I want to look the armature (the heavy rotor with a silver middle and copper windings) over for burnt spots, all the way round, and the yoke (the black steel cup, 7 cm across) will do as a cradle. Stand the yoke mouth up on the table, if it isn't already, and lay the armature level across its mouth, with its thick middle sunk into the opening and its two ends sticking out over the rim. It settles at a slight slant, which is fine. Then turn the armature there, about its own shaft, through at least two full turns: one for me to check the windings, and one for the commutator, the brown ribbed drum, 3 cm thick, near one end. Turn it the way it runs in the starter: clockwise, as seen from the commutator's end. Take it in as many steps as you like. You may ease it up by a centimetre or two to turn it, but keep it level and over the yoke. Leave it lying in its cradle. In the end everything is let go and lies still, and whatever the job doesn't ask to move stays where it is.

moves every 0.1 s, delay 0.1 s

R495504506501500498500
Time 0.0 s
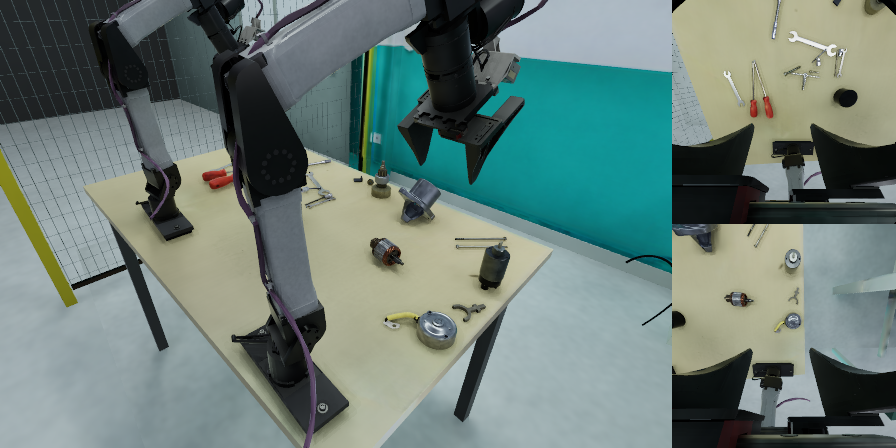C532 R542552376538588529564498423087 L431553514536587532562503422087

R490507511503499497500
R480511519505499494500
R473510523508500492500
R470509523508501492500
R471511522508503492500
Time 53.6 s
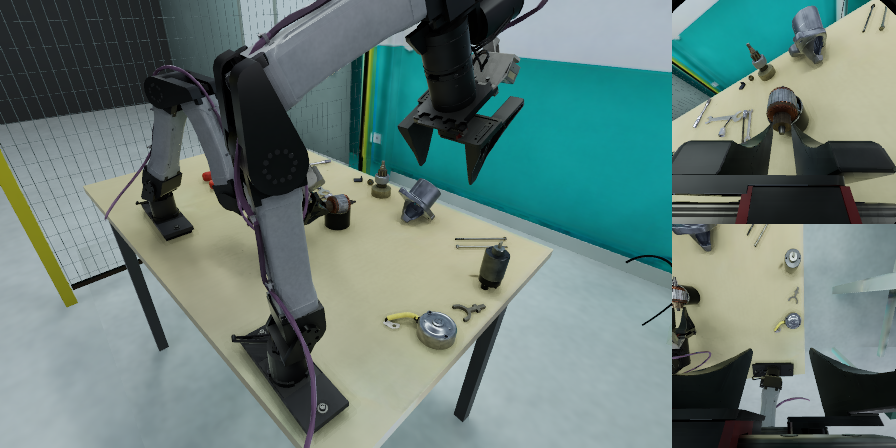C532 R542552376538588529564498423086 L493611453583513555542551425028

L494498505572508547490
L495498503560505539490
L497498501547503530490
L497498501535501522490
L497498501528500517490
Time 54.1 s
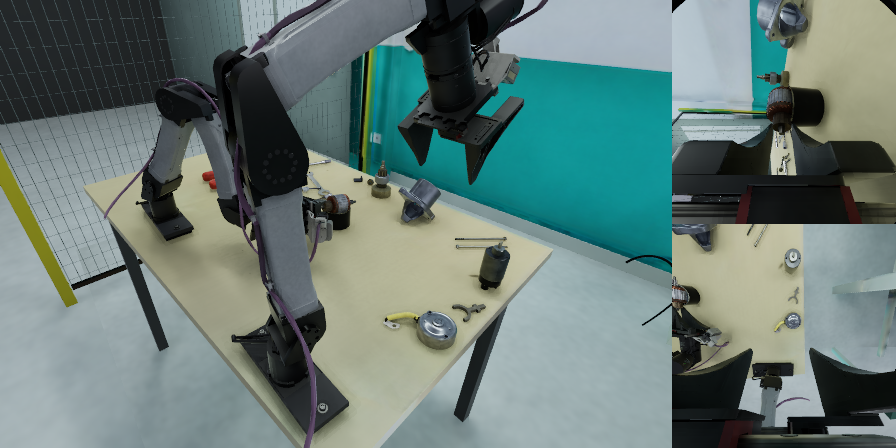C532 R542552376538588529564498423086 L493612453583513554497598482028

L496498501519499511490
L496498500511498507490
L496498500506498503490
L496497500503497501490
L496498501502497500490
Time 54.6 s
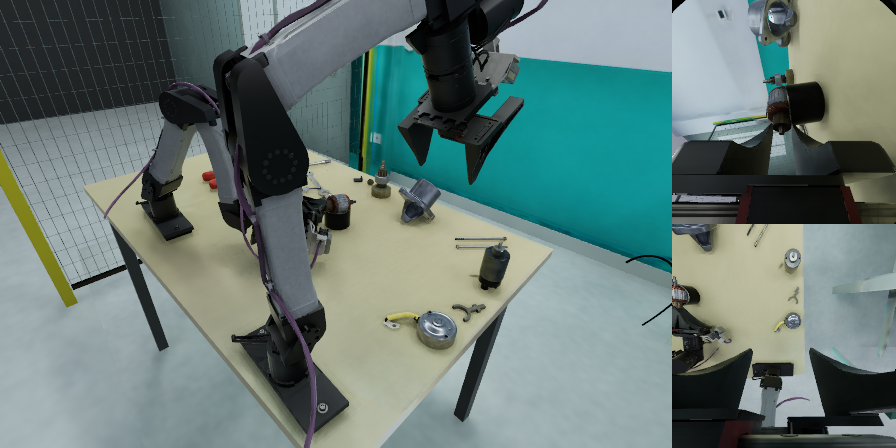C532 R542552376538588529564498423086 L493612453583513554485599500028

L496498501502497500490
L497498501501497500490
L497498501
L498497501
L499498501
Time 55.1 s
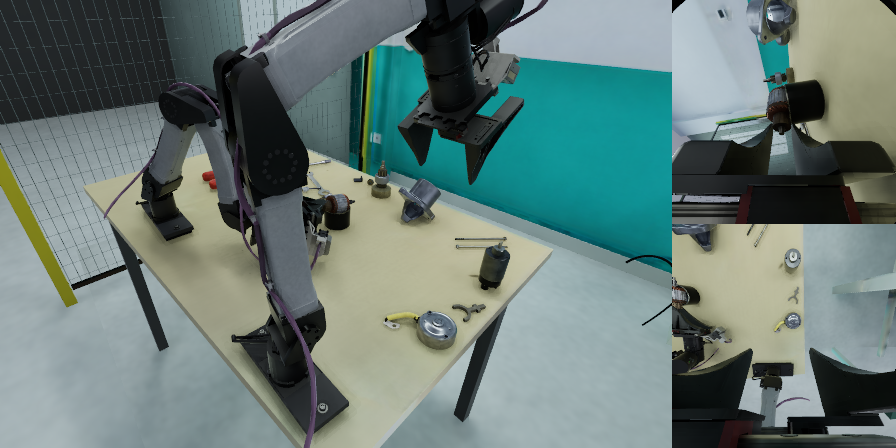C532 R542552376538588529564498423086 L492612453582513555483599502028

L499498501
L500498501
L500497501
L500498501
L500498501
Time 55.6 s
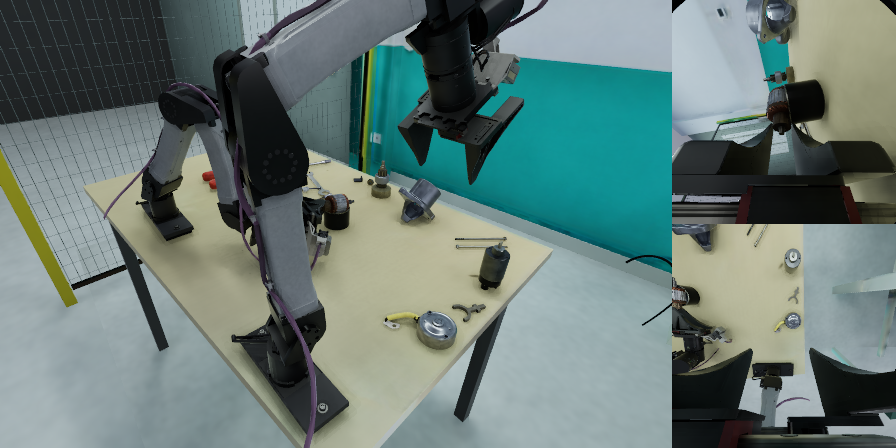C532 R542552376538588529564498423086 L492612453582513556483599503028

L500498501
L500498501
L500498501
L494497498500500499530
L490497495500500499530
L487497494500501500525
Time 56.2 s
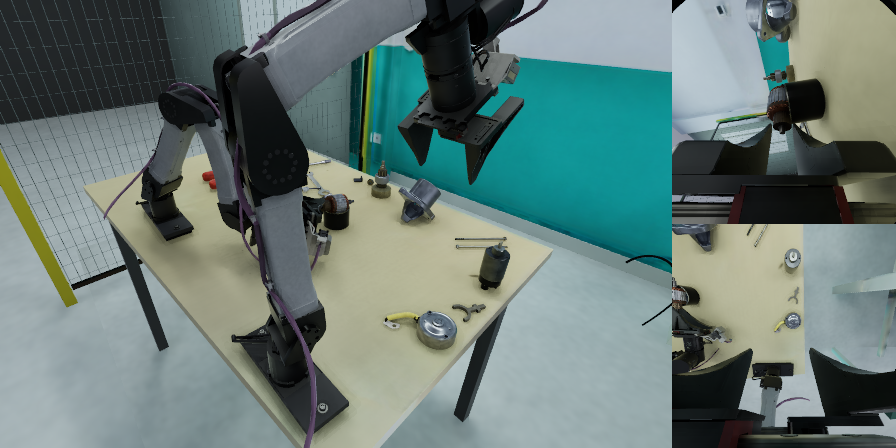C532 R542552376538588529564498423086 L491612454581512558484599502044

L488498492499503500500
L489499493499504501500
L491501494499504501500
L494503496483503490500
L496503497467501479500
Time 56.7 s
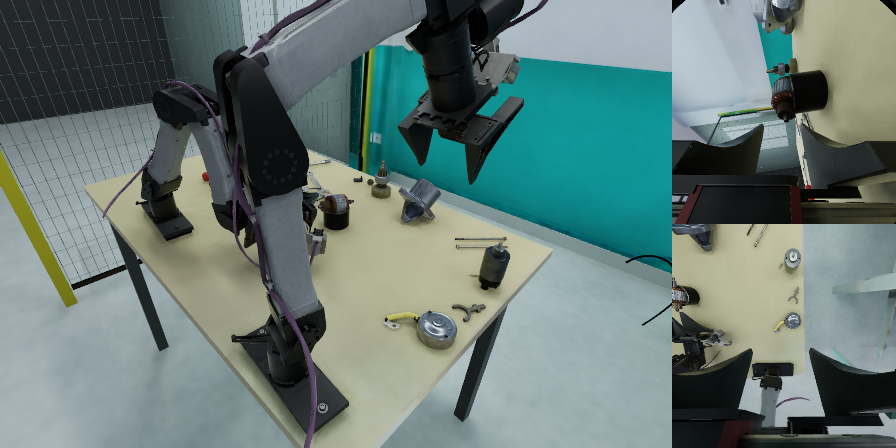C532 R542552376538588529564498423086 L487610452579510560487599501057

L497503497451499468500
L498504497441497460500
L499506497435496456500
L499509497432497455500
L500510497431497454500
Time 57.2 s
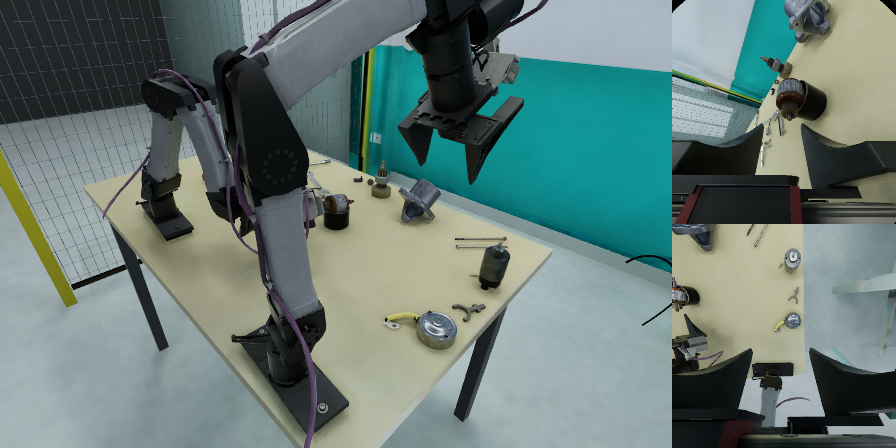C532 R542552376538588529564498423086 L486608451579510561531579448057

L502510496431497454500
L503510493430498454500
L503508492430498453500
L503506491430499452500
L502506490430499452500
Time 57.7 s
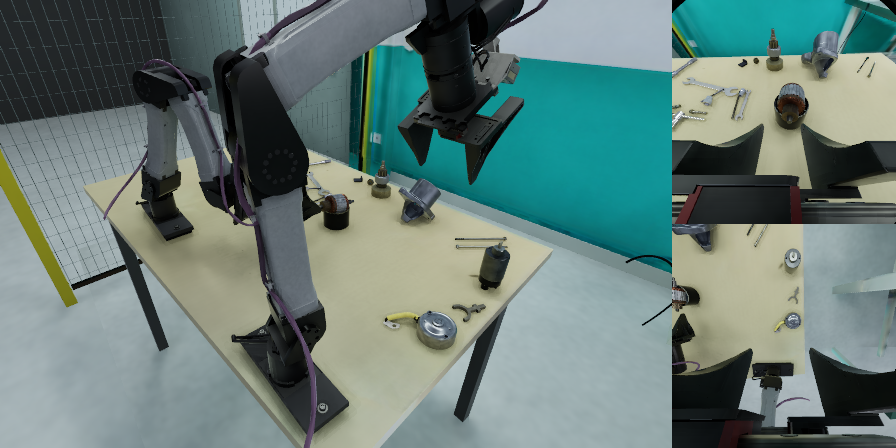C532 R542552376538588529564498423086 L485609453577511563564489424057

L501507491431499453500
L501507491431499454500
L500511492435500458500
L498516493440501463500
L496516494452502471500
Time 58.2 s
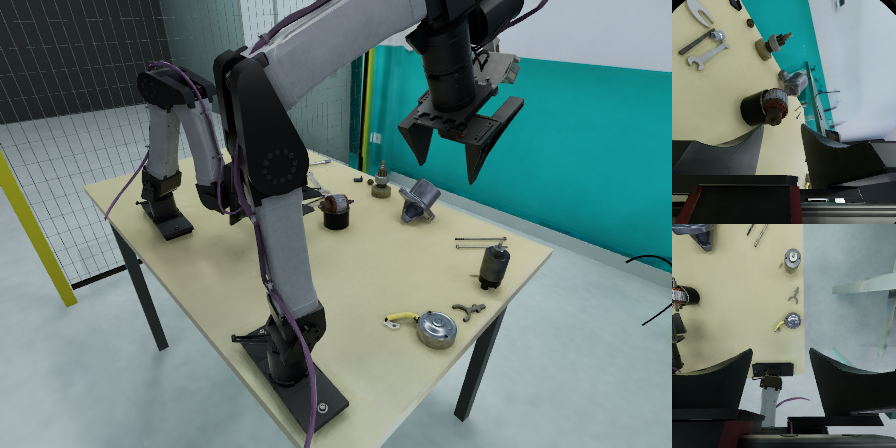C532 R542552376538588529564498423086 L486606453578510562531408476057

L494514495462503478500
L495514495476505488500
L496515495486506496500
L496515494494507501500
L496516494497508504500
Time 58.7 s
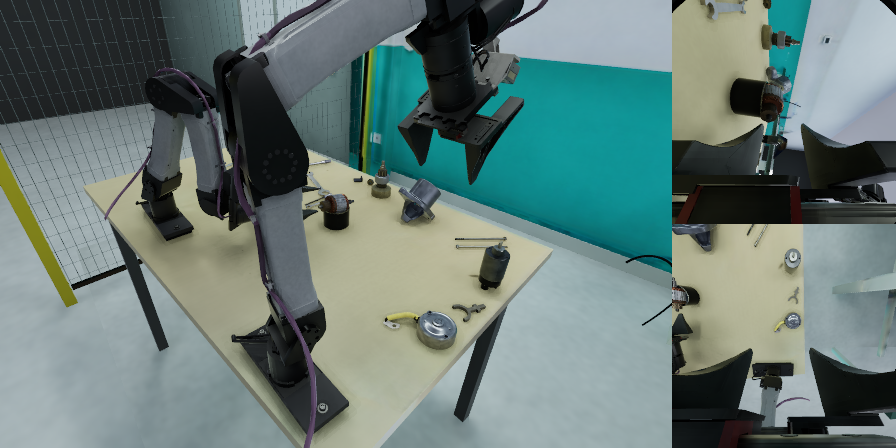C532 R542552376538588529564498423086 L486606453578510561502401514057

L496517494499508505500
L497517494500508506500
L499514494501507505500
L500510495501505504500
L500507496501504503500
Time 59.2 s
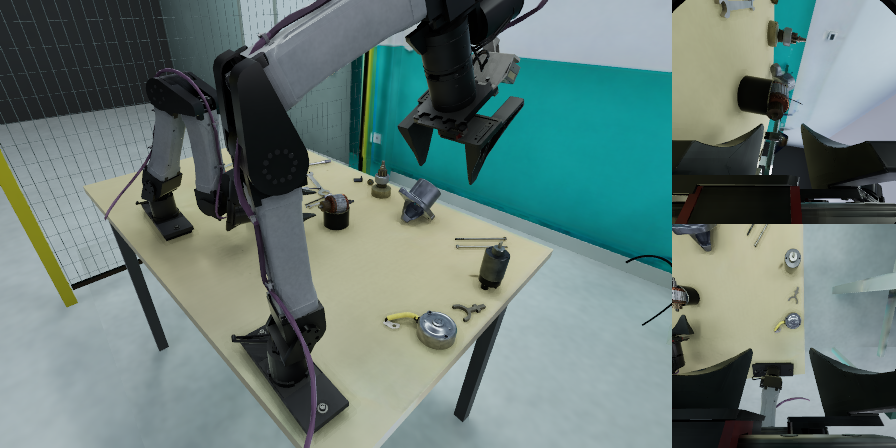C532 R542552376538588529564498423086 L485609452581513558504401516057

L501503498
hold
hold
hold
hold
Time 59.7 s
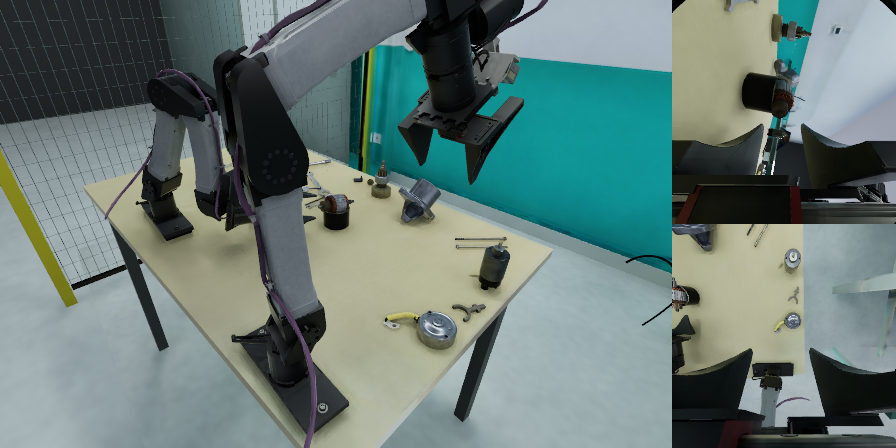C532 R542552376538588529564498423086 L485610451582514555506401516057

L504501504
L508501506
L511500507
L510497502
L512495499499501497500
L513493499498501496500
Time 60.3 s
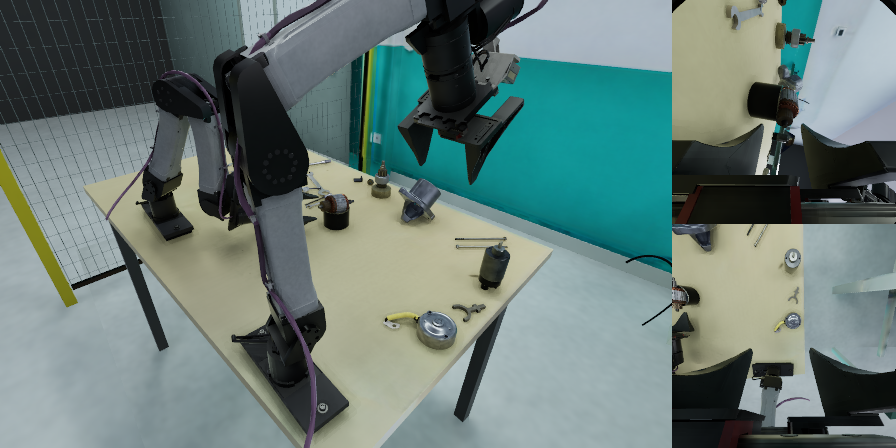C532 R542552376538588529564498423086 L486612455581516556510401514057

L515492501498500496500
L515491501499500496500
L515492500499501496500
L512493499499501497500
L510492498499501496500
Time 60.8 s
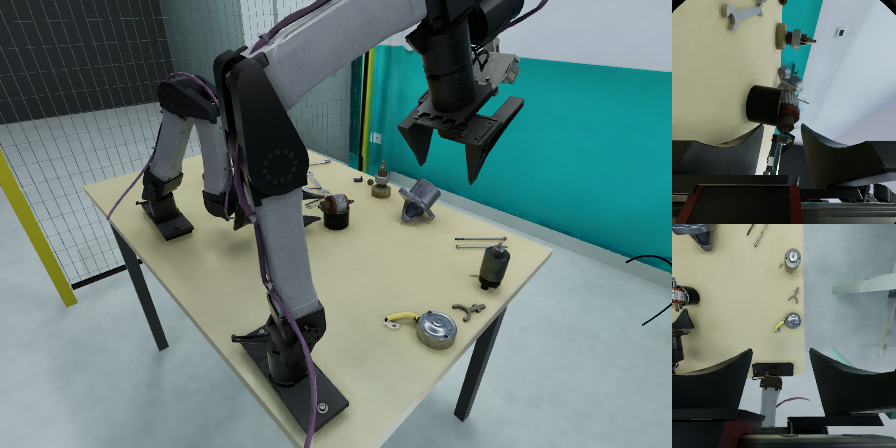C532 R542552376538588529564498423086 L488613456581516556510401514057

L508491496499501496500
L508491496499500496500
L508491497499500496500
L507491497498500496500
L505493498
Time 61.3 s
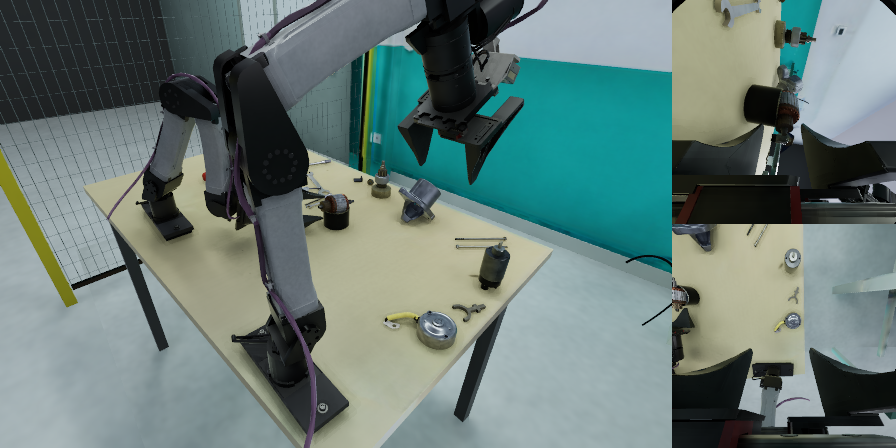C532 R542552376538588529564498423086 L490612456582515556509401514057

L503495499
L502496499
L501497499
L500498500
L500498500
L500498500
L500498500
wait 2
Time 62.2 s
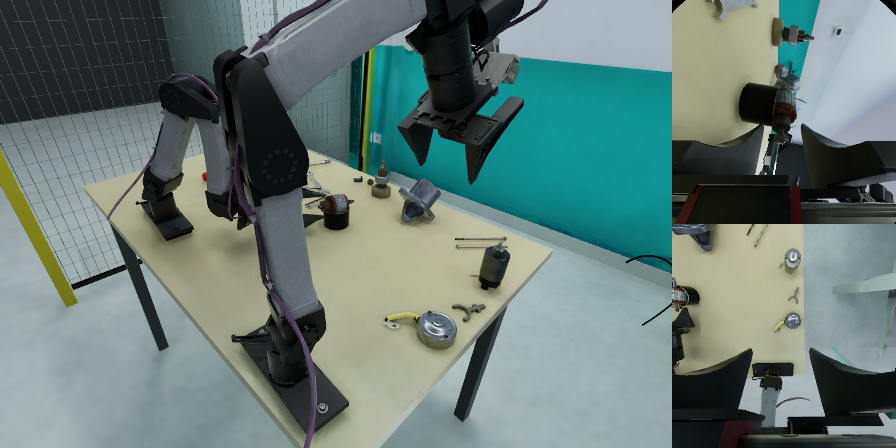C532 R542552376538588529564498423086 L491611456582514556507401515057

hold
hold
hold
hold
L500498500500500500460
L500499500500500500460
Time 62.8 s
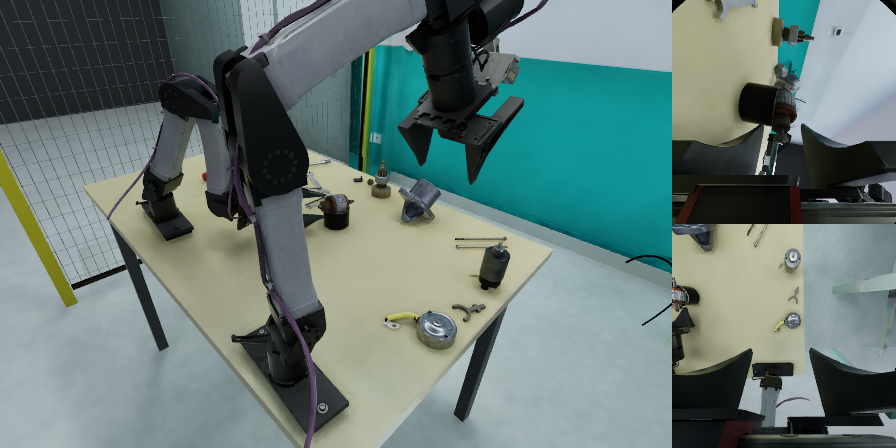C532 R542552376538588529564498423086 L491611456582514556507401516048

L500498500500500500461
L500498500500500499473
L500498500500500499473
L500498500500500500473
L502497498507501504490
L503495496514502509490
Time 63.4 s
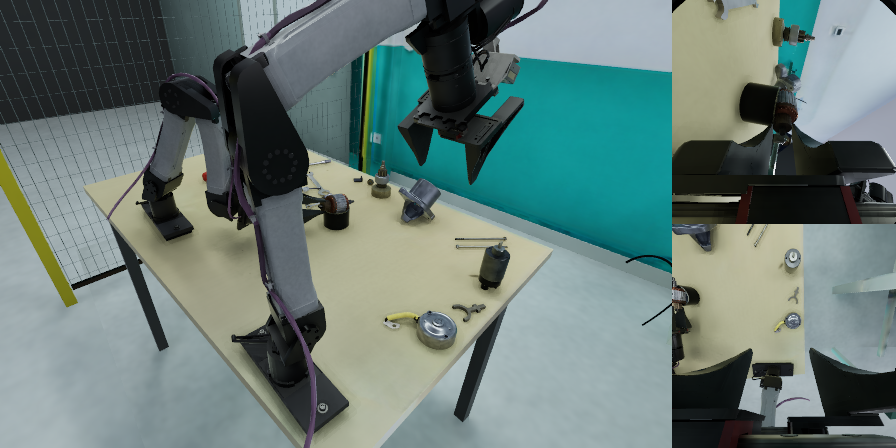C532 R542552376538588529564498423086 L491612456582515556508401515028

L503495496533505521490
L503495498548507531490
L503496498560509539490
L502497499566510543490
L501498499569510545490
